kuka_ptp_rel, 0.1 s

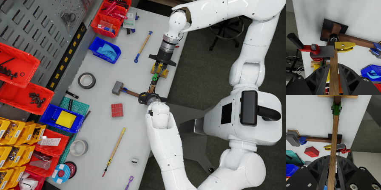R joints 75 -51 -89 -102 -94 5 -59, 401 -177 169, 12 60 -79, -99 12 -5, 11. L joints -24 -52 20 -109 94 -41 18, 415 -69 112, 17 -55 -82, 98 18 8, 16. Camera 406 179 966, 6 -26 -96, -98 -22 0

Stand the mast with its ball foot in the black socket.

R: PTP_REL {A1 0.07, A2 0.10, A3 0.04, A4 0.04, A5 -0.05, A6 0.19, A7 -0.04}
R: GRIP(0.0)
L: PTP_REL {A1 0.00, A2 -0.09, A3 0.09, A4 -0.10, A5 -0.03, A6 0.22, A7 -0.04}
L: GRIP(0.0)
